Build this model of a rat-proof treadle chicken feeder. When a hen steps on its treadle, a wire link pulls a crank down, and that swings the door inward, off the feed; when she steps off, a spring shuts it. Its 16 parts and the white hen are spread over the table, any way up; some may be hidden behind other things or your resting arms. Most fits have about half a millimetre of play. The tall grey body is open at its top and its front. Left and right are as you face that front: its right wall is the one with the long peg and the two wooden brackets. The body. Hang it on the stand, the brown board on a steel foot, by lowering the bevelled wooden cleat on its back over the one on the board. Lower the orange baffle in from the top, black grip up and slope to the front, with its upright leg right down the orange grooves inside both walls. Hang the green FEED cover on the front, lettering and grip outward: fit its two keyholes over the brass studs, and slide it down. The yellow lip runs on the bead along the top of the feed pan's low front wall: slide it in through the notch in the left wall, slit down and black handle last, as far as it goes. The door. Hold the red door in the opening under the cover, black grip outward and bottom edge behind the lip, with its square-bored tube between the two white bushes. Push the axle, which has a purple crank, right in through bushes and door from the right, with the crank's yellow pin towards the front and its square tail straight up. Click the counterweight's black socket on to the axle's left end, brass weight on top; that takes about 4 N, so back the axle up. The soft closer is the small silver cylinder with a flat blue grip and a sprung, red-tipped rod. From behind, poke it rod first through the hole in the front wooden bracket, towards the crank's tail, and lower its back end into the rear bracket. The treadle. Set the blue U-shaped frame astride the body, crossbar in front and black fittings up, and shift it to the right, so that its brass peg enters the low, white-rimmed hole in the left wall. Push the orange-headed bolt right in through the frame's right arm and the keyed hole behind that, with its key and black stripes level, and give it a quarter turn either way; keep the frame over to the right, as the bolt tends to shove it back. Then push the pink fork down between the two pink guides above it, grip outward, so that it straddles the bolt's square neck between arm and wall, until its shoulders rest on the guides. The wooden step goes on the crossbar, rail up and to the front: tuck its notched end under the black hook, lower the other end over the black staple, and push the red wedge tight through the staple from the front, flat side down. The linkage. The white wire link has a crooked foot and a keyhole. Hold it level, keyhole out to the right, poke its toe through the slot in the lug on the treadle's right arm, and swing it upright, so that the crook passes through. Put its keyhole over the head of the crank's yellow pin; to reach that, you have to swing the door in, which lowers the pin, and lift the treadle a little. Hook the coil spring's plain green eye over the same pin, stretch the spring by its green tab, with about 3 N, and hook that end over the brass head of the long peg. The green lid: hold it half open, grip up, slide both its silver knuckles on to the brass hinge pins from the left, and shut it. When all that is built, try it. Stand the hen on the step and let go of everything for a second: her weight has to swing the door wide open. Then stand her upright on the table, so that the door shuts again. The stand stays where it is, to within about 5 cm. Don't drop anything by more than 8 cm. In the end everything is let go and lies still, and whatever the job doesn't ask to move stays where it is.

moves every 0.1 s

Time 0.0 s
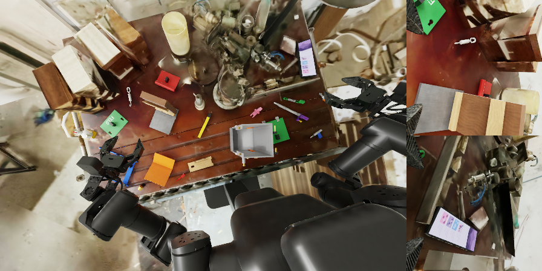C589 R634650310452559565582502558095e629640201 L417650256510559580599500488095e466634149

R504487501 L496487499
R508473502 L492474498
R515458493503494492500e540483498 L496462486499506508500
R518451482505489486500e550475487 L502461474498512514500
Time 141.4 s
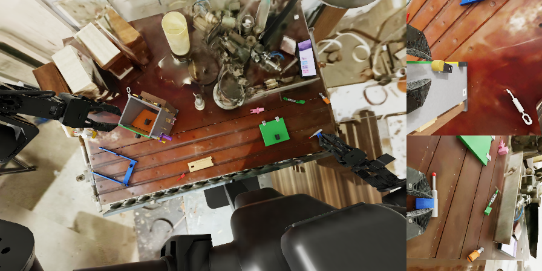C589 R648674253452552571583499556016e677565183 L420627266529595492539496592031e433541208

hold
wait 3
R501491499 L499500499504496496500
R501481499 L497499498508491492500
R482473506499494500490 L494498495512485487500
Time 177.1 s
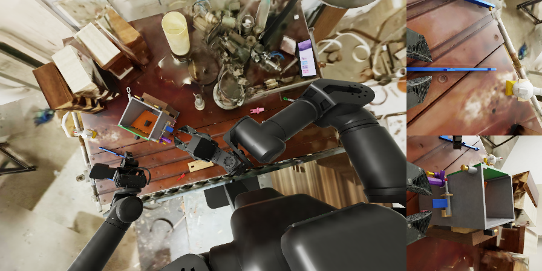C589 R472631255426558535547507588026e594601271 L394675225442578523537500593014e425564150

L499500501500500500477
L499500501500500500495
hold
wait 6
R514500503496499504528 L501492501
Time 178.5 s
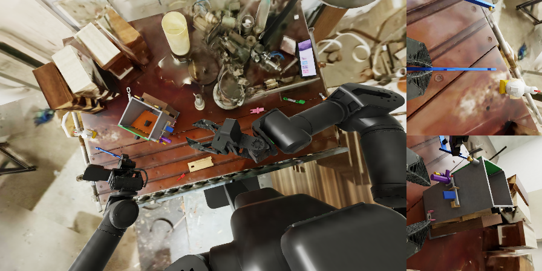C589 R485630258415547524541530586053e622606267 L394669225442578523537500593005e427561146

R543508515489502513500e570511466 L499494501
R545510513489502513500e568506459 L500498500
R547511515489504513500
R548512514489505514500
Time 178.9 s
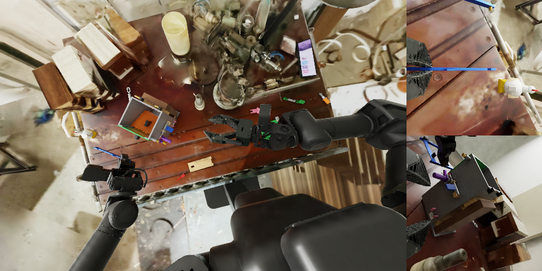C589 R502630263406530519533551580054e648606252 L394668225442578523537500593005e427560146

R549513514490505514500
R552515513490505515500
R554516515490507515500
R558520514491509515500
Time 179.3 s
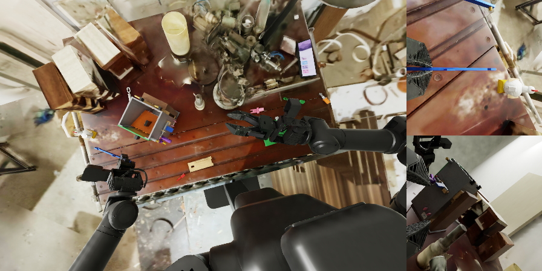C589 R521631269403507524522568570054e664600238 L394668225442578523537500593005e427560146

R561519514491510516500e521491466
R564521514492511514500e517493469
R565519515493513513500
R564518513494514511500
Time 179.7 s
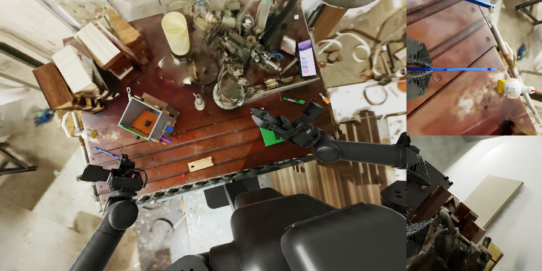C589 R547635277409487540515578560054e671597228 L394668225442578523537500593005e427560146

R563517513496515509500
R563516512497515505500
R562515511498515503500
R563513511499515500500
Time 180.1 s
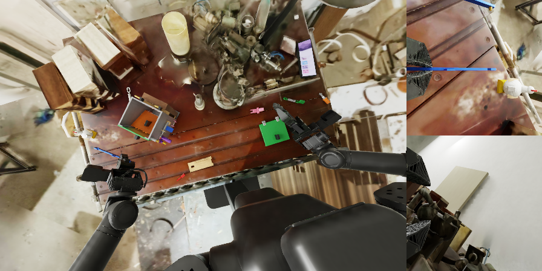C589 R573638284422479559520581555054e674593223 L394668225442578523537500593005e427560146

R563513511499515497500
R563512510499513493500
R562511510499512491500
R563511510500511489500
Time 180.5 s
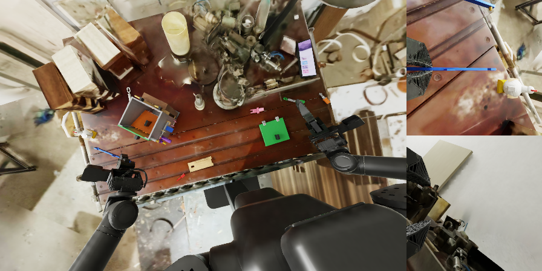C589 R599642289434486574538579549054e676584222 L394668225442578523537500593005e427560146

R563511508500510487500
R564513507500508484500
R563514506500507482500
R563517504500505478500
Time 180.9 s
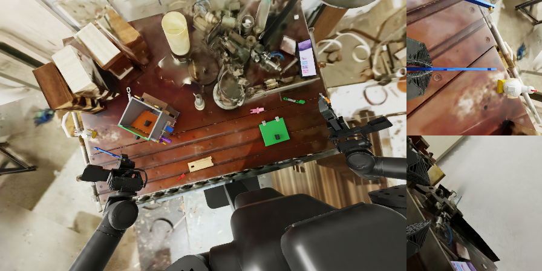C589 R625647293441499581560567544054e678575223 L394668225442578523537500593005e427560146

R563519501501503476500
R562522498502501474500
R558526495502498472500
R550528491502495472500
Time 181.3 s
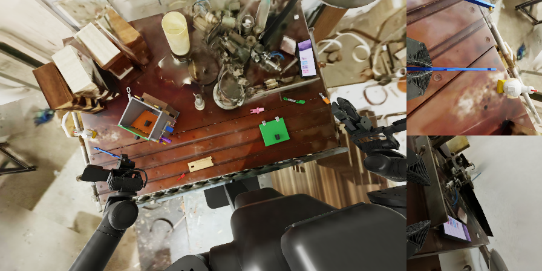C589 R648655293444517581580538547054e678572223 L394668225442578523537500593005e427560146

R544529489503494473500
R535530487503493476500
R530530485502491478500
R521524488502493483500
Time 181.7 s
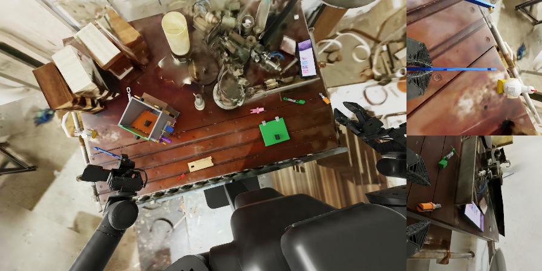C589 R662666289443532576582508557054e678577221 L394668225442578523537500593005e427560146

R515518491502495487500
R506510494500497494500
R503504497
R501502498
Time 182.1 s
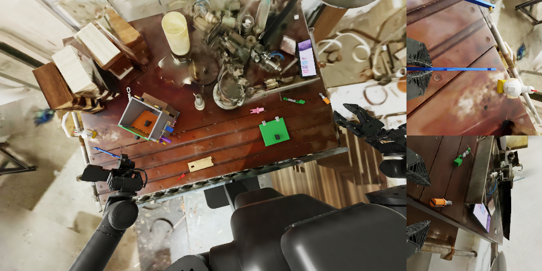C589 R664669288443535575580500560054e678580220 L394668225442578523537500593005e427560146

R501502499
R501502499
R501502499
R500502499
R501502499
R500502499
R501501499
R500501499
R500502499
R500502498
R500502498
R500502498
R500502498
R500502499
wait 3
R495505507500500500487
R489509514500500499487
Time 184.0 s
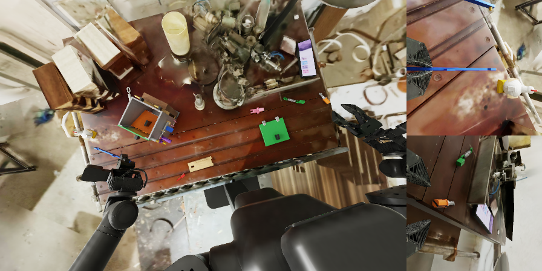C589 R663671288444537574580501560049e678580220 L394668225442578523537500593005e427560146

R487507519501500499490
R488505519
R490504517
R491503515
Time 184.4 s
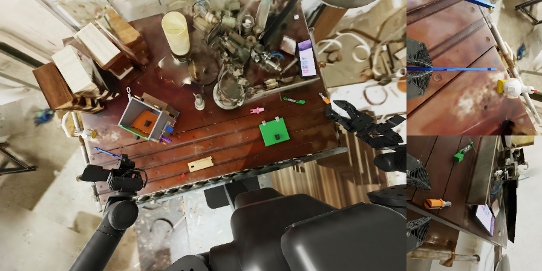C589 R658674294444537574580500560042e677582221 L394668225442578523537500593005e427560146

R493502511
R495501509
R498500505
R499498503
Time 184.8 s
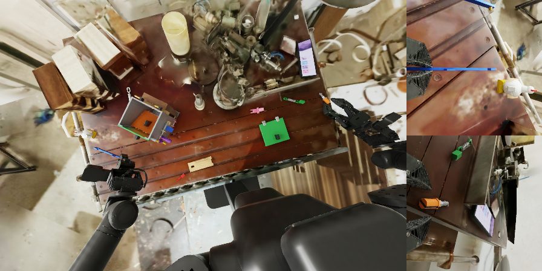C589 R657675296444537574580500560042e677583221 L394668225442578523537500593005e427560146

R500498502
R500498502
R500498502
R500498502
R500498502
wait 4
R499500500500500500460
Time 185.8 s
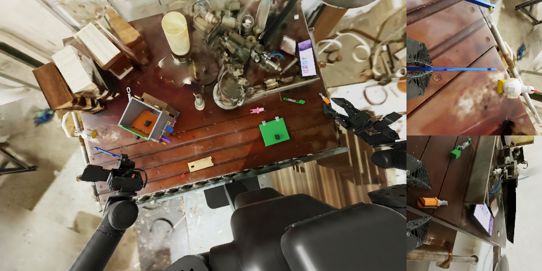C589 R657674297444536574580500560037e677583221 L394668225442578523537500593005e427560146

R499500500500500500460
R500500500500500500468
R500500500500500500486
R500500500500500500486
R500501500500500500486
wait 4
R500491500 L508501508500507500496
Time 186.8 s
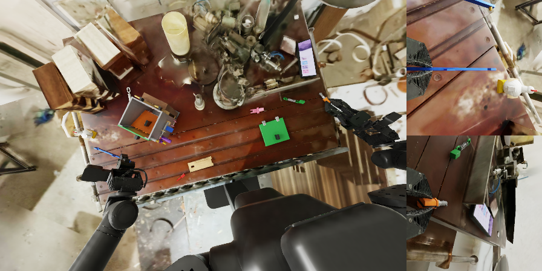C589 R656674297444536574580500560015e677582221 L395668226442578524539500592005e427560146

R500482499 L516502516499514500496
R492469498498499501490 L525499518497521499496
R482463496496498503490 L530494518497526499496
R467464494495496504490 L530489511497527499496
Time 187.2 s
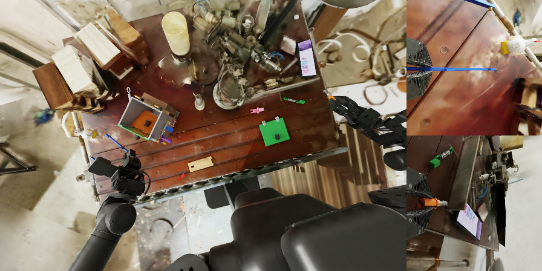C589 R651662297441536572579504562015e678569224 L405667233453579539566502575005e429556144

R455470491495496505490 L529488504496527499496
R444476489495496506490 L525489496497527500496
R440481488495496505490 L523491491497527500496
R437485487496496505490 L520497483496527499496e513471495
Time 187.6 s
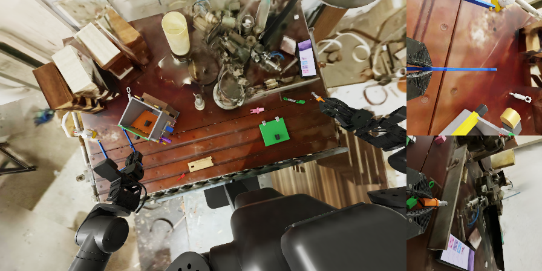C589 R628654292435537566575514565015e676557226 L417662232473581552591503542005e434547139

R437487487496497505490 L516499482496527499496e512473499
R436490487496497505490 L512505476495526500496
R435491487497497505490 L509507476495526500496
R435493487497497506490 L511509475495526499496
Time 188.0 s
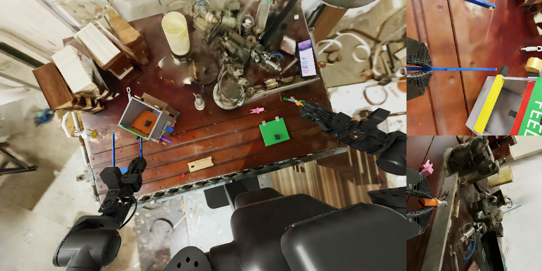C589 R603651286431537562571522567015e676556227 L423663225496584554600503502005e437539139

R434494487496497506490 L511509476496526499496
R433494487497497505490e502521503 L518508477496526499496
R432493487497497506490 L522506477496526500496
R433497485496497506490 L523503483497520499496
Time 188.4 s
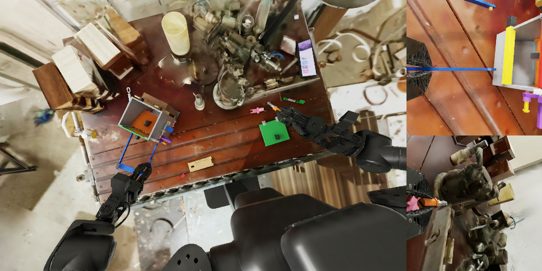C589 R577651280426537557567530568015e676566227 L432665217517586548593502464005e438538140

R433496485497497506490 L520501488497514499496
R432494488497497507490 L512500494498507499496
R432493489497497507490 L505499499
R433493490497497507490
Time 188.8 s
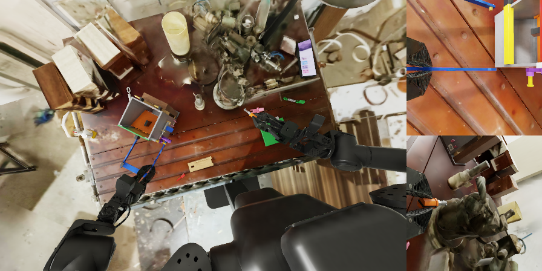C589 R551652274422536551562538569015e674588225 L435665215521587544589501455005e438537140

R434492490497497507490
R435493491497498507490
R435493491497498507490e462567492
R434497490496497507490e455563492
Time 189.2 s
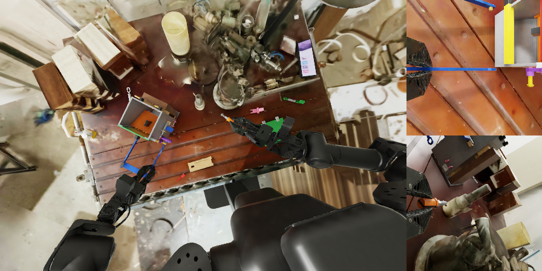C589 R525652269417532546556546569015e662613223 L436665215522587544589500455005e438537140

R434497492495497508490
R433500491495497508490
R433501490495496508490
R434508488493495508490
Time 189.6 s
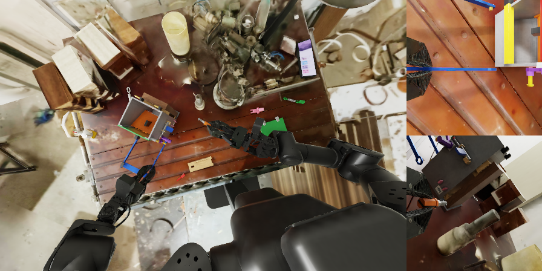C589 R499653265412527539547557568015e642631222 L436665215522587544589500455005e438537140

R436513489493495509490e442531489
R448525488493495509490e452524483
R460534488491495509490
R478535490493496505490
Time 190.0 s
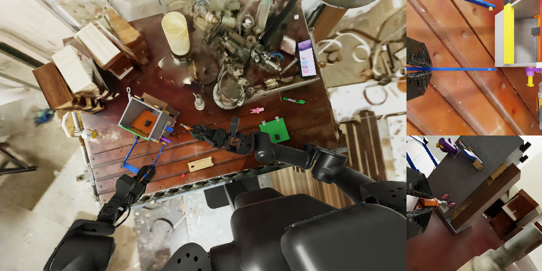C589 R480663260406519529534568565015e624640218 L436665215522587544589500455005e438537140

R489528491495498503490
R496515495
R498507496
hold
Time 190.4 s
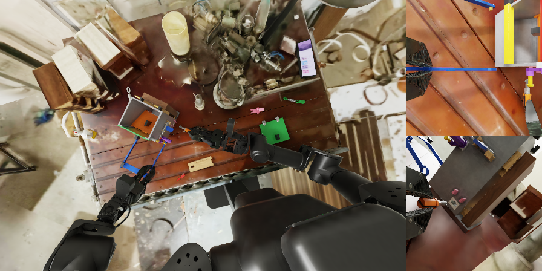C589 R478669259406519527532571563015e621641216 L436665215522587544589500455005e438537141

hold
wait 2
L500502502501500500496
L500504504502499500496
L500504503
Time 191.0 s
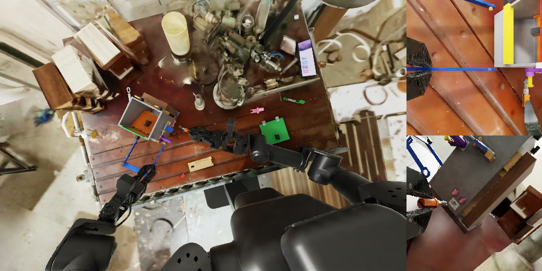C589 R478669258406518527532571563015e621641216 L436666215522587545590500456005e437537141

L499501502
L499500502
L499500502
L499500501
L499500501
L499500502
L498500501
L498500501
L499500501
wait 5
L499500502
L499500502
hold
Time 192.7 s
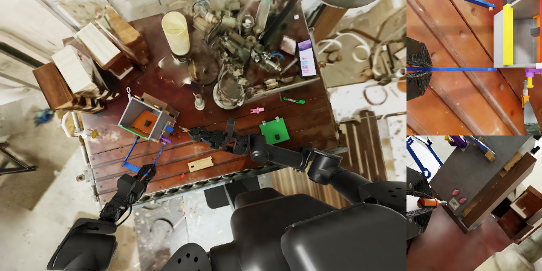C589 R478669258406518527532571563015e621641216 L436666216521586546590501456005e437538141

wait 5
L501500501
L502501503501500499496
L503501504
L503501503
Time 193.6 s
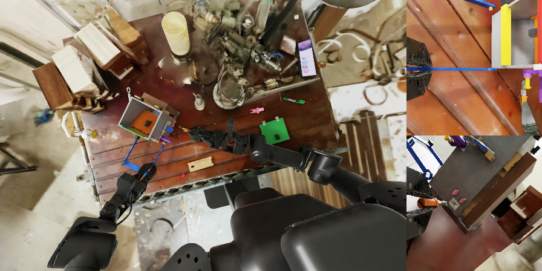C589 R478669258406518527532571563015e621641216 L436667217522586546590501456005e436539141

L503501503
L503501505501500500496
L503501505
L503501504502500499496
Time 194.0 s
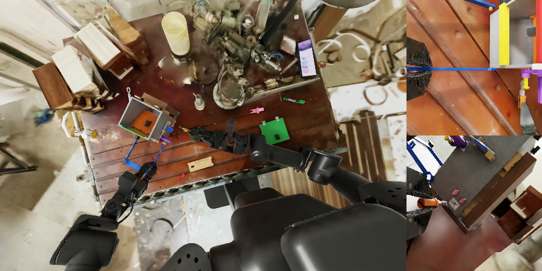C589 R478669258406518527532571563015e621641216 L437667219522585547590501456005e436539141

L503500504
L502501503
L501501504
L502501505
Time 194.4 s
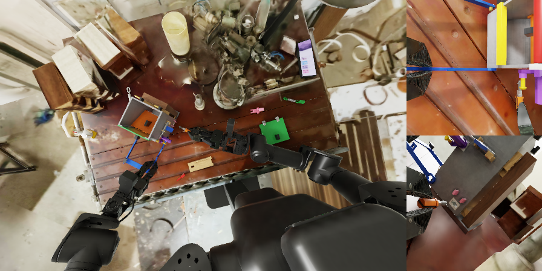C589 R478669258406518527532571563015e621641216 L438668220523585548590501456005e435540141

L502500503
hold
hold
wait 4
L503501506501500499496
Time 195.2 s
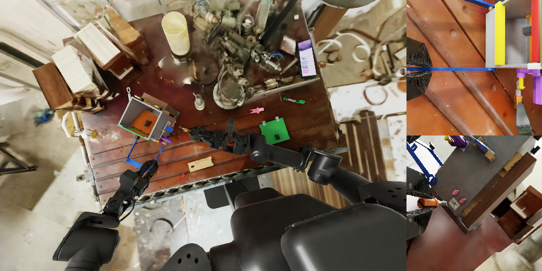C589 R478669258406518527532571563015e621641216 L438668221523585548590501456005e435541142

L506502511502500499496
L507503514503500499496
L508503514
L508503515502500499496
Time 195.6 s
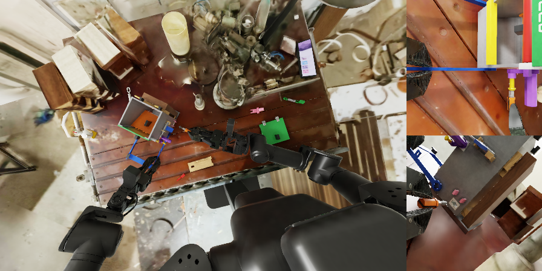C589 R478669258406518527532571563015e621641216 L441669226524583551590501457005e433544143

L508502515503501499496
L508503514503501498496
L507503515
L507502515502500499496
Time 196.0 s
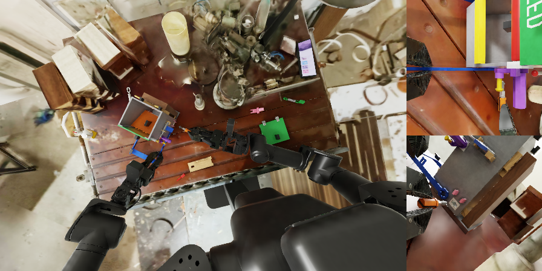C589 R478669258406518527532571563015e621641216 L444670232525581553590501456005e430548145

L508501515
L508502514
L508501514501500499496
L507500512
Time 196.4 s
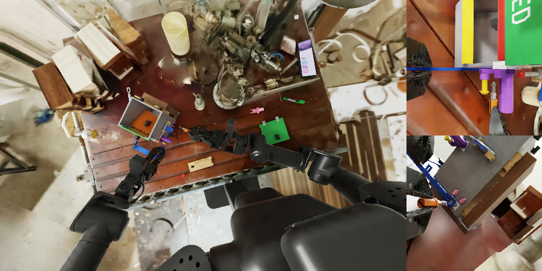C589 R478669258406518527532571563015e621641216 L446670237526580554590501456005e428551147

L505500509
L503500505
L501500502
hold
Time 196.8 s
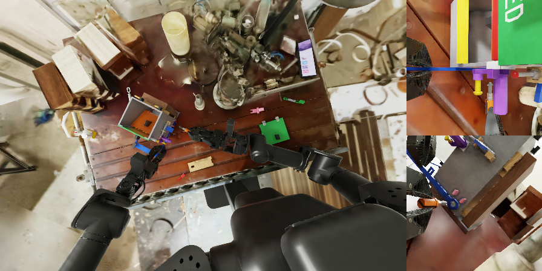C589 R478669258406518527532571563015e621641216 L447670239526580554590501456005e428552147

hold
L501500500
L501500500500501499496
hold
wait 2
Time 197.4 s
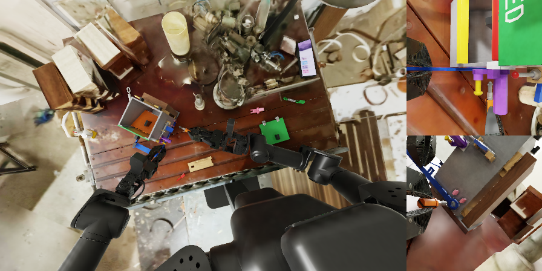C589 R478669258406518527532571563015e621641216 L447670239527580554590500456005e428552147

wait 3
L501500499
hold
L502500498
L503500498
L503500498
L503500497
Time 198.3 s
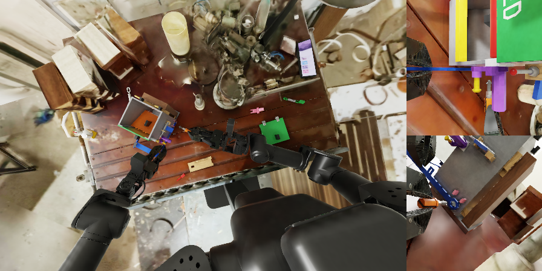C589 R478669258406518527532571563015e621641216 L448670239527579554590500456005e428552147

L503500497
L503501497
L503501498
L502500498
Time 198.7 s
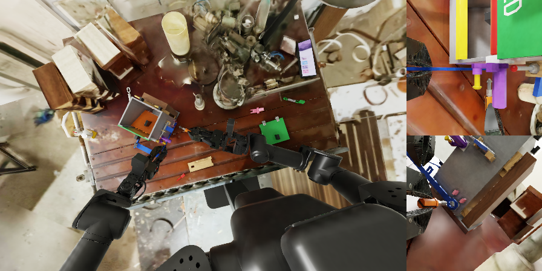C589 R478669258406518527532571563015e621641216 L449670238527579554590500456005e428552147

L502500498
L502500498
L501501499
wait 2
R498500502
R496500504
R495499505
R494498506501499500490
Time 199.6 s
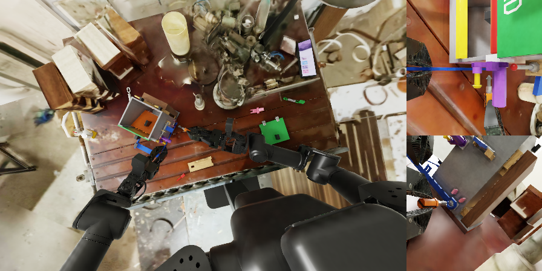C589 R477669259406519527532571563015e620641217 L449670238527579554590500456005e428551147

R494499506
R494499506
R496499503
R498498502
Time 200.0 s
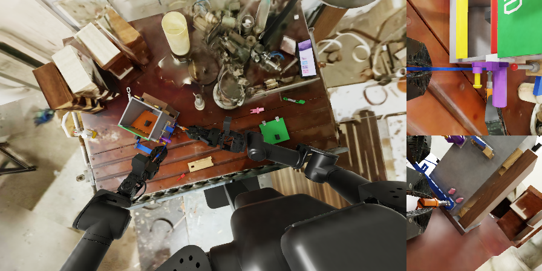C589 R475669260405518527532571563015e618641218 L449670238527579554590500456005e428551147

hold
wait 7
R498500501
R497500502499500499490
R498500501
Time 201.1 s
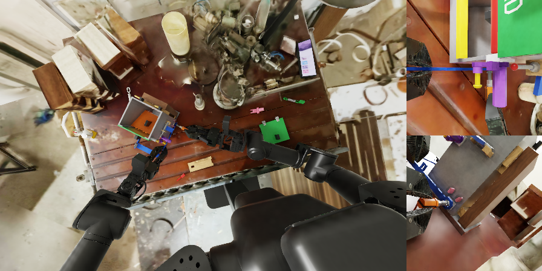C589 R474669261406519527532571563015e617641218 L449670238527580554590500456005e428551147

R498499501
R498499501
R498500502
R497501502e499498508
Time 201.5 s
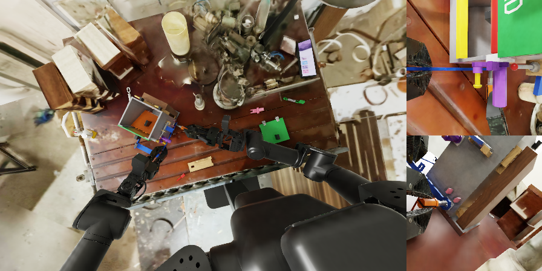C589 R473669261406519527532571563015e616641219 L449670238527580554590500456005e428551147

R496501502e498498509
R496500501
R497500502
R497500501
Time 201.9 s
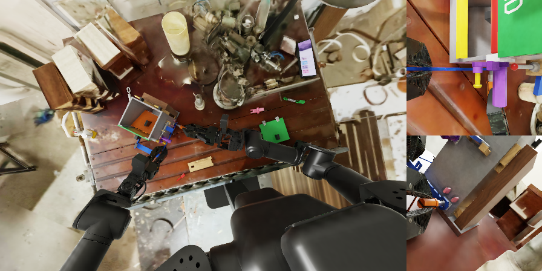C589 R472669262406519527532571563015e615641221 L449670238527580554590500456005e428551147

R497501501
R498501500
R498500500
R498500500e500498508
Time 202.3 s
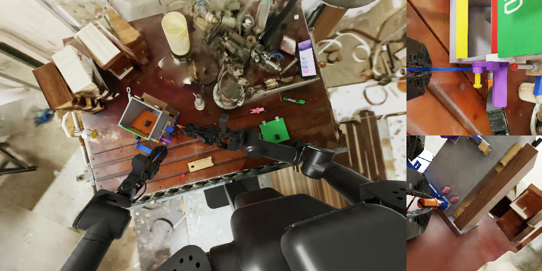C589 R471669263406519527532571562015e614641222 L449670238527580554590500456005e428551147

R497500501e499498510
R497501502
R496501502
R496500502
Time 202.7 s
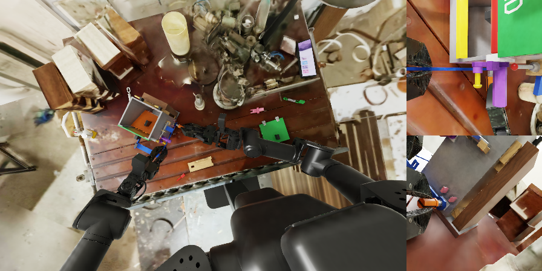C589 R470669263406519527532571563015e613641224 L449670238527580554590500456005e428551147

R496500502
R496500502
R496500502
R496500502
